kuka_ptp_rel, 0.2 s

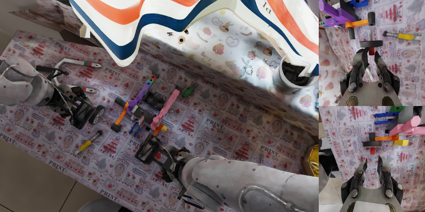R joints 20 -92 -56 -104 14 10 5, 276 70 68, 5 48 -88, 99 -12 -1, 30. L joints -9 -17 56 -94 81 -15 23, 301 338 51, 18 -53 -83, -94 15 -30, 14. Camera 202 52 1030, 20 11 -97, 46 -89 0

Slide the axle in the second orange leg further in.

R: PTP_REL {A1 -0.88, A2 -0.48, A3 -0.15, A4 1.01, A5 -0.09, A6 -0.01, A7 -0.08}
R: GRIP(29.5)
L: GRIP(0.0)
